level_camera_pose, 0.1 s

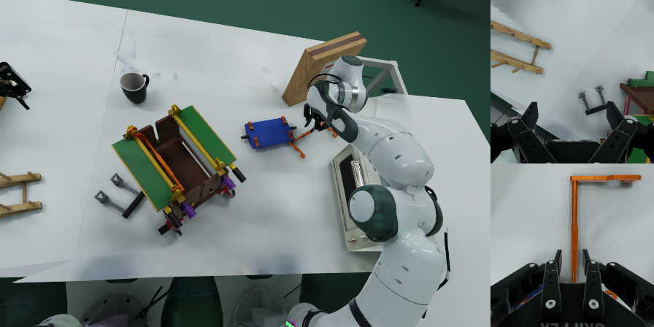R 441 827 600, 3 100 -7, 59 -7 -80, 33. L -417 514 315, 0 100 0, 76 0 65, 85. Camera 868, 17 89 43, 98 -19 0
R610707400503600493559493420033 L396628329500600500576500565085

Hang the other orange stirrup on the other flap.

R611710399504600493559492420034 L396628329500600501576500565085
